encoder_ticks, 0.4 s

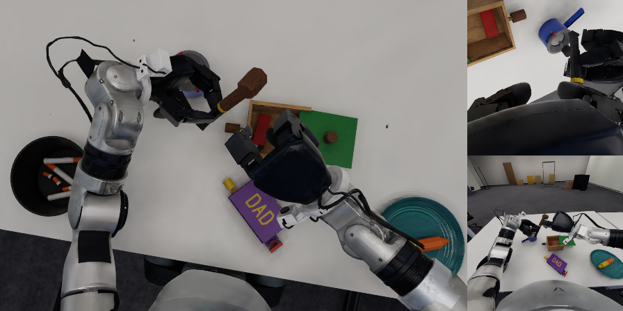R joints -75 -60 92 -18 -28 12 -34, 328 5 215, 55 45 -70, -9 87 49, 28, tips -20 61 120, -20 105 119, -53 46 56. L joints -48 25 -11 29 17 55 -73, 344 78 181, -46 -87 -19, 80 -32 -50, 13, tips 6 74 122, 12 103 120, 51 52 62. Camera 234 20 751, 10 2 -99, 22 -98 0
1192,1370,3099,1849,1725,2182,1658,28,-20,61,120,-20,105,119,-53,46,56,1502,2337,1928,2381,2237,2674,1219,13,6,74,122,12,103,120,51,52,62

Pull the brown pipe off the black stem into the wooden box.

1211,1491,3084,1862,1622,2378,1663,35,-20,62,119,-20,104,119,-53,46,56,1502,2337,1928,2381,2237,2674,1219,0,6,73,122,12,103,120,51,52,62
